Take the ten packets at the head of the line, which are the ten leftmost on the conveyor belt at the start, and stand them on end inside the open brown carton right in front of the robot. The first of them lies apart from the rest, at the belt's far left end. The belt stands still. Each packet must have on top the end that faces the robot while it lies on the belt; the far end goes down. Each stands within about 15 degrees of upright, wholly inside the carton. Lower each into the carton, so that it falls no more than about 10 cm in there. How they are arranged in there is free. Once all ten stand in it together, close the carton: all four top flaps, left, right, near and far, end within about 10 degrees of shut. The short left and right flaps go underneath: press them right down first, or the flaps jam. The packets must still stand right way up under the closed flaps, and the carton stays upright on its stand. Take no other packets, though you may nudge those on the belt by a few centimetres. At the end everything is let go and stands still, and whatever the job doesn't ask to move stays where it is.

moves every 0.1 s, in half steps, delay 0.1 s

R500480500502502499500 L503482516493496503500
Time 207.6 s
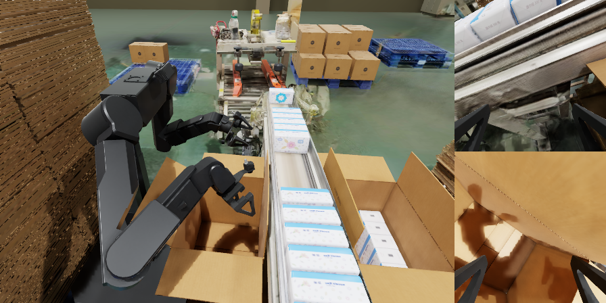C534 R516648392555583495542467415099e450615328 L528648501591539487474529408099e424666540

R497464500505504496500 L507462528487494506500
R502424499507508489492 L518418557481486505490
R497396500509510485492e520444486 L525386575474484506491
R501376502512510480491e529414482 L532376597474482500490
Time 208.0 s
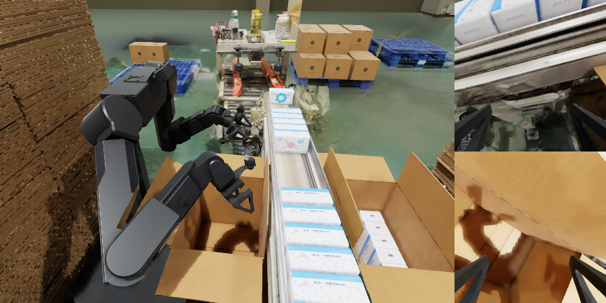C534 R516640391556583495536470412094e452612327 L528643508586548486477513403092e429666543

R497374497508510481495 L531390609477482503495
R521400488516520472493 L534420624484484503492
R546422478522530464496 L540438632489488499495e521432606
R557470472529534469500e512498506 L542482644495490504500e484424613
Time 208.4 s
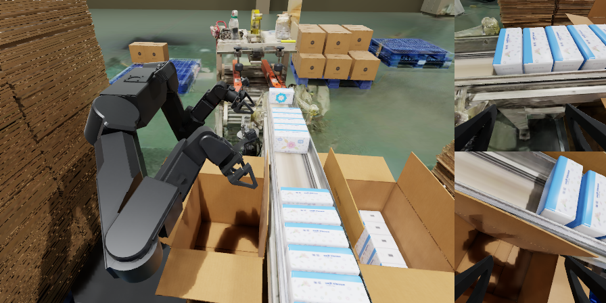C534 R520616389570571495518476405084e457597325 L534624528586548484485494401081e442660554

R568490473529532469500e520510509 L541502649507492505500
R552510476517526483500 L537524650502492509500
R541508485514520486500 L538524646498494507500
R522512495508510494500 L538522652499494506500e482440558
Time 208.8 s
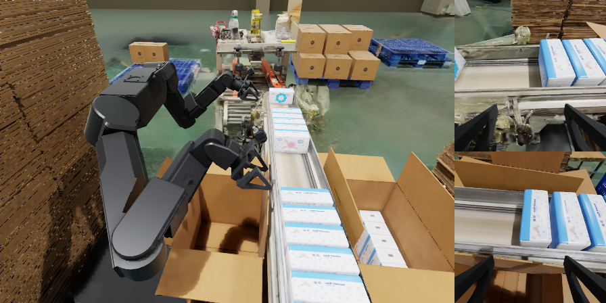C534 R530611384581558491496491401083e459598326 L541621551587548486487495401080e439648570

R507514497e506496501 L538520652499494506500e493438555
R503506497e503486497 L533526653499494508500
R499506498 L537522650497492505500
R501498494 L538518652497492505500
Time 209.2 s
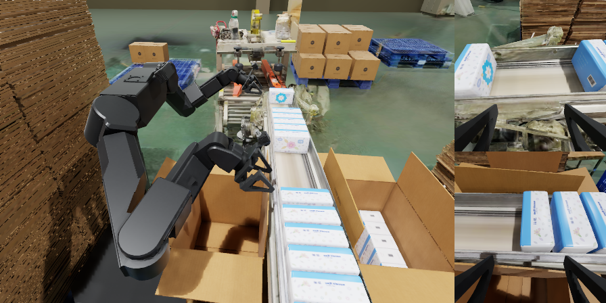C534 R533613384582556491492495400083e461599327 L549624581586549486487496401080e438635581

R499500496 L540508645497494503500
R499502496 L532510623498494504500
L522516598497494505500
L511514552495496504500
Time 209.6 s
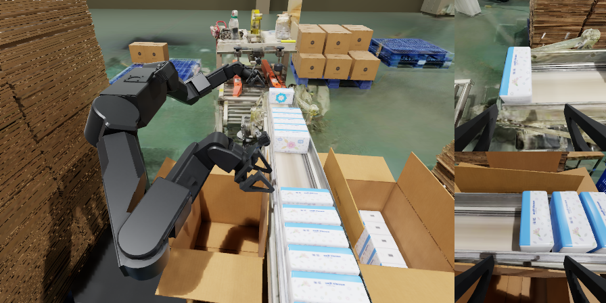C534 R532613384582556490492495400083e461599327 L555624605586549488488496401080e443623588

Re500488497 L505508522
Re502488499 L503504500
L505500496
L505500496
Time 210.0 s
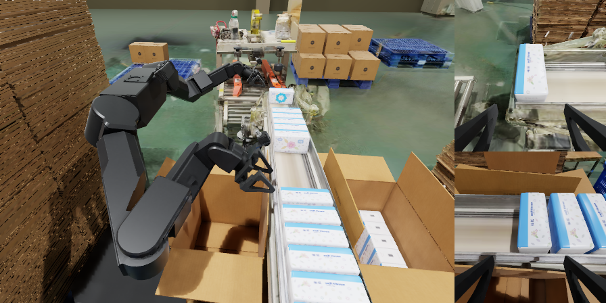C534 R533612383583555489491494401083e461597327 L556626610586550489490494401080e445621589

L503500497
hold
hold
hold
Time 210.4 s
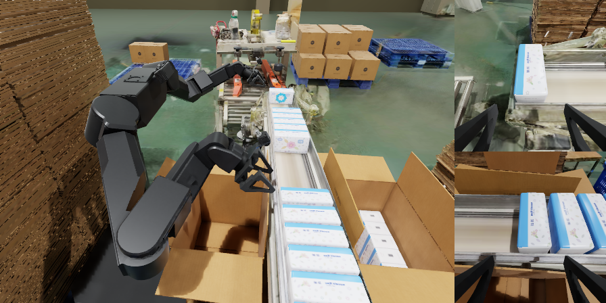C534 R533612383583555489491494401083e461597327 L556626610586550489490494401080e445620589

hold
hold
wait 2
R515502503
R529506505
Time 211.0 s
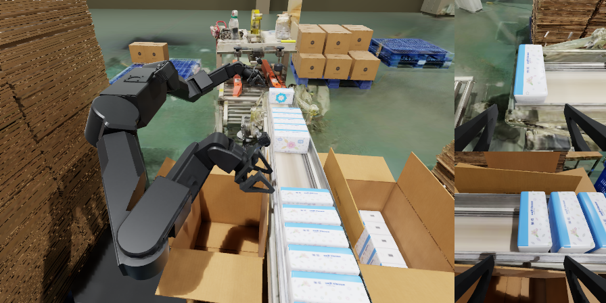C534 R533613383582556490491494401083e462598327 L556625610586550489490494401080e445620589

R550512508
R567516516
R561516512
R551510505
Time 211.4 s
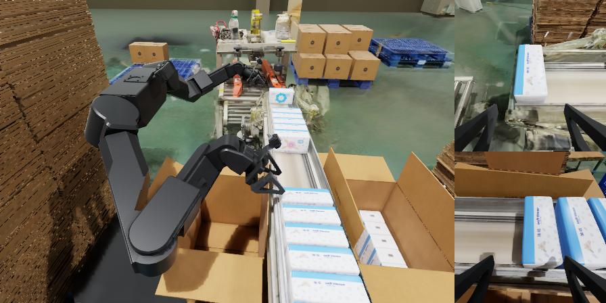C534 R540615385582556490492494401083e465599329 L556625610586550488490494401080e445620589

R526524500
R510542500
R498542510
R497532518
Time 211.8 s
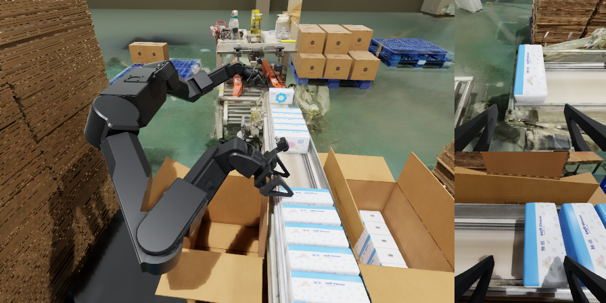C534 R546618385584553489491494401083e467602331 L556625610586550488490494401080e445620589

R500520528
R500522536501496507500
R500518536501494507500
R504516533501496504500
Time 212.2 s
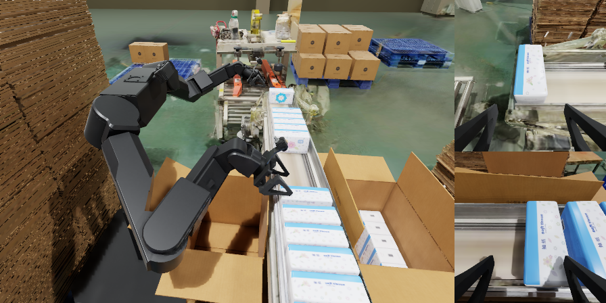C534 R546619387584553489490494401083e470604333 L556625610586550488490494401080e445620589

R503498523
R504480520
R474480480500502503500
R448476445500506497500
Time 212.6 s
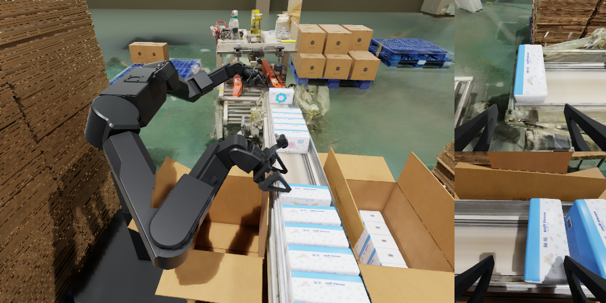C534 R546618390582556489491494401083e472602334 L556625610586550488490494401080e445620589

R453486451
R478494482
R495504517
R497504515
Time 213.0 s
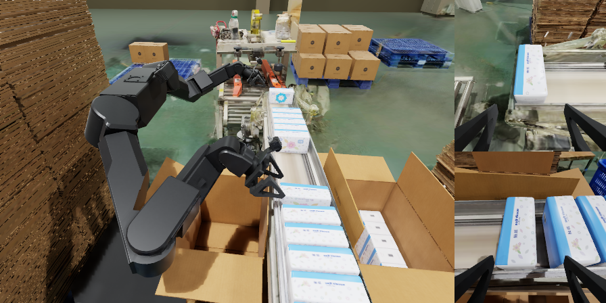C534 R540615381582555485486494401083e465599329 L556625610586550488490494401080e445620589

R497504513
R497504513
R499502511
R499500508
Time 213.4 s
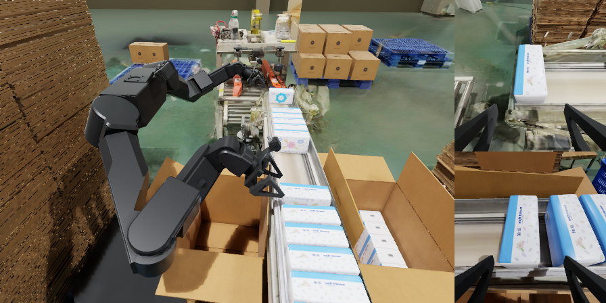C534 R539616382582555486487494401083e465599329 L556625610586550488490494401080e445620589

hold
hold
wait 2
R499502511499502506500 L512508498
R498502522500504510500 L523516497
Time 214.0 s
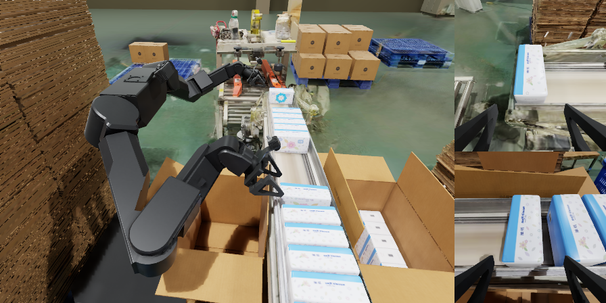C534 R539616383581556486487495401083e466600330 L557625610586550488490494401080e446620589

R505502522 L537528495
R514498504 L547540495
R523520487 L552552491
R533530484 L552556491
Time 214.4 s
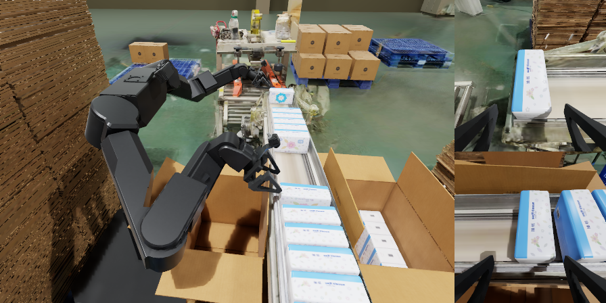C534 R539617387580558487488495401083e470599332 L563628609587549489490496401080e451620588

R542540479500506503500 L540546496
R545534482 L532532498
R542524479500506503489 L514520502
R538522477500506503489 L504512499
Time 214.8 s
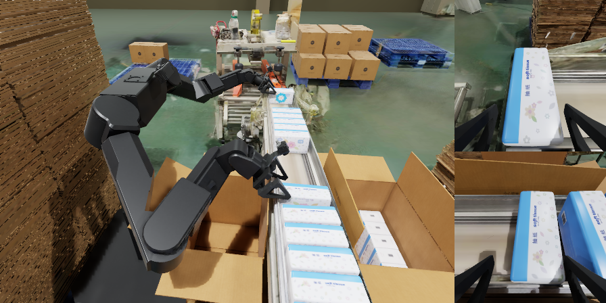C534 R546622387581558488489495401080e470604333 L572635608586549489490495401080e460620586

R526514481500506500495 L499508498501500502460
R513512487 L500508497501500502460
R505508491498502501493 L500508497501500502460
R507504489498502501493 L499510498501502502460
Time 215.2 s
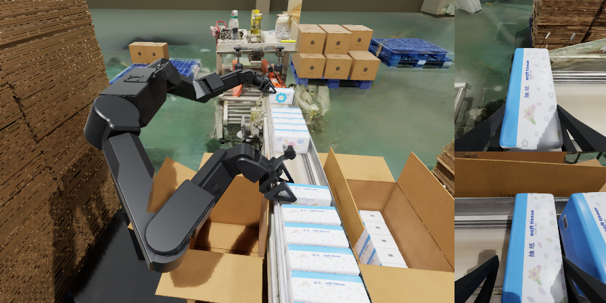C534 R550624385580558488488495401070e470606334 L573636608586549489490494401055e460620585

R506504488498504501460 L498502478501502502460
R503506487498504501460 L495498463500500503460
R504480492498502501460 L491496422
R505456493498502501460 L490496398
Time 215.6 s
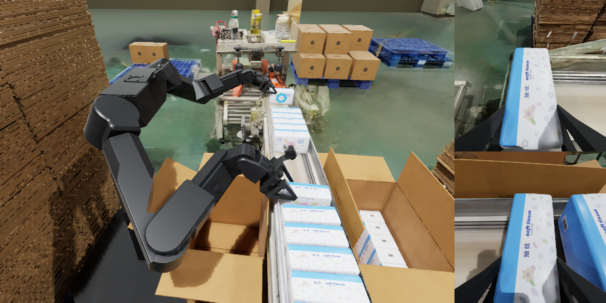C534 R550624385580558487488495401056e470605334 L572635605586550491493494400055e459623584

R511408494499502498460 L488492376502508496490
R515370496 L488490371502508496490
R497354503498488494490 L485492370502508496490
R475364507497478500490e477404472 L485490376502506496490
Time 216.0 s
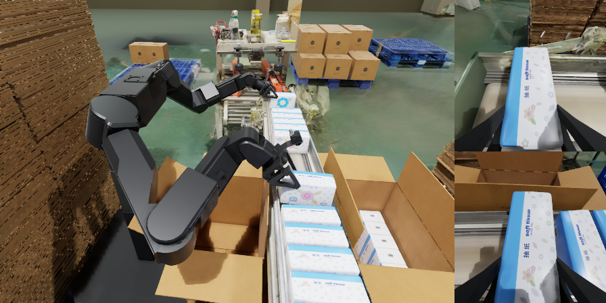C534 R550610385578562488489494401056e472596333 L571634585586550490492494401055e456633579

R428406512497458505490e430428451 L483490377502506499490
R391434524492438506490 L484492375502506499490
R367464530492434512490 L484494382502506496490
R371474535491434515490 L483496390502508496490
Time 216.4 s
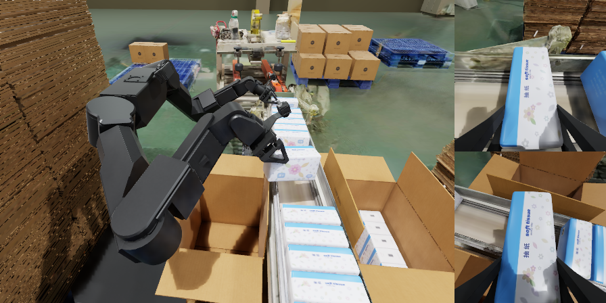C534 R536596391570570514526493404056e461584325 L569633564586550490493493400055e456642572

R378478534493436513490 L487502423502506499490
R383484527493438513490e422468476 L490506444502506499490
R391518518487440516490e434472482 L493506475
R401542511479440515490 L493508485
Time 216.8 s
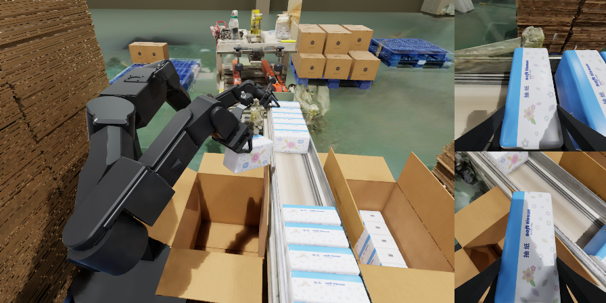C534 R510595399544580541571497429056e445582320 L568633552587549489491494401055e458646567

R433584503479456515490 L494508489
R462610495479470512490 L494508492
R474604487483484514490 L494508492
R490572488488494507490e497494500 L495508494
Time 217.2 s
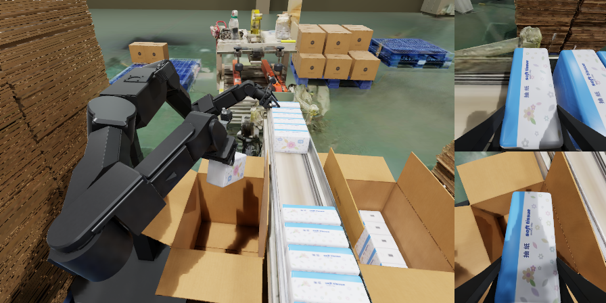C534 R499611400525589539589495455056e441582319 L567633551587549489490495401055e457647567

R498532491494498502490e494488499 L496508495
R495510491 L497508497
R503490495 L499508498
R505490493 L499508498
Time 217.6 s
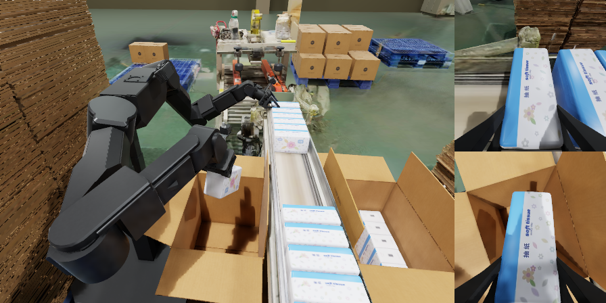C534 R497619400520591536591497458056e442582319 L567633551587549489490495401055e457647567

R505490493 L499506498
R505490493 L499506498
R502494493 L499506498
R500496497 L499506498
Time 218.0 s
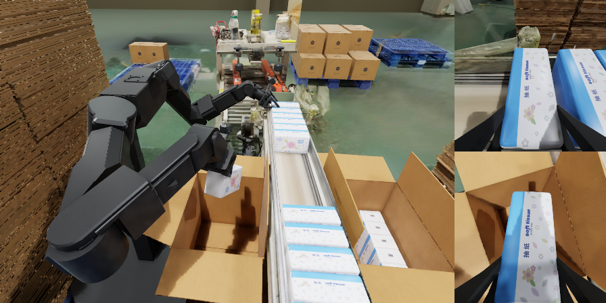C534 R498618400521591536590496457056e441581319 L567633551587549489490495401055e457647567

L499504498
L500504500
L500504500
L500504500
L500504500
L500504500
L500504500
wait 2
R490524498493492503490
R481546495485484507490
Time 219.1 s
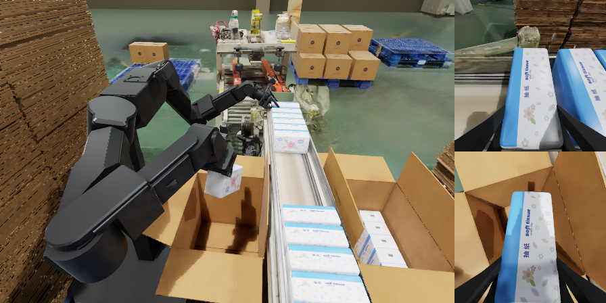C534 R498618399522591535591494458056e441581319 L567633550587549489490495401055e457647567

R462588492475474517490
R451618493468464524490
R444634494465464530490e562524517
R447634489464468529490e569524522
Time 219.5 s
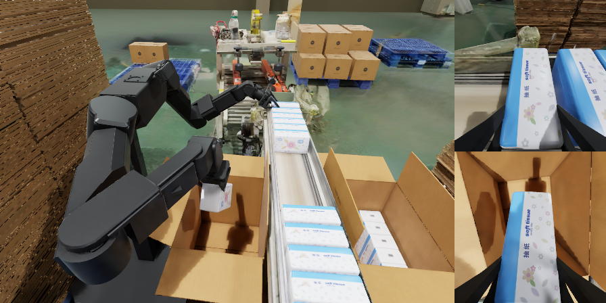C534 R493631396513597521596493474056e444583319 L567633550587549489490495401055e457647567

R456630474461476529490
R468624470463486527490
R470628463462494526490
R467628460460500527490e567540536
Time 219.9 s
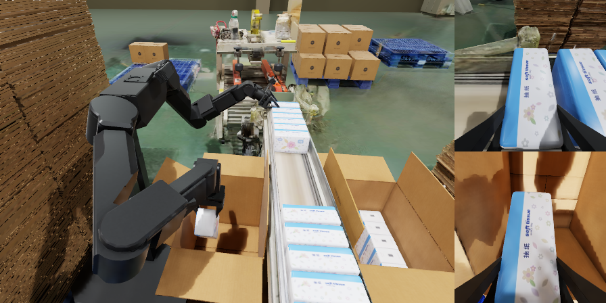C534 R485658389494599490600505492056e458590325 L567633550587549489490495401055e457647567

R471622464454502519490e590526551
R480614465446496510490
R484604477450494505490
R481602479450496505490e615542605
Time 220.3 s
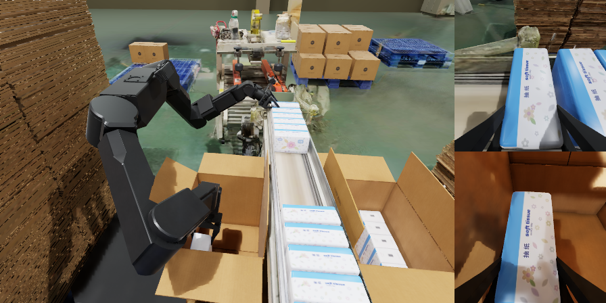C534 R481678382485592463599511487056e472596332 L567633550587549489490495401055e457647567

R485588481467494504490
R494574487484494503490
R490556485493502501490
R481550492495500504490e487548506
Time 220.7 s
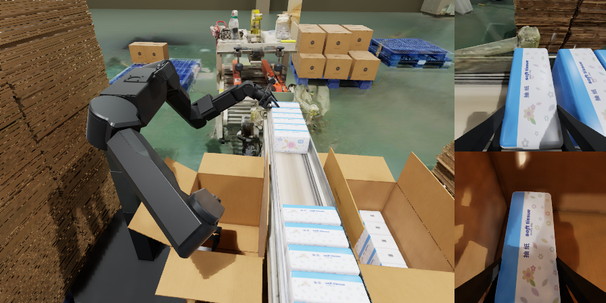C534 R481695379487581443599507487056e487603347 L567633550587549489490495401055e457647567

R481530502499498506490e490534503
R488516504
R496506501
R496506501
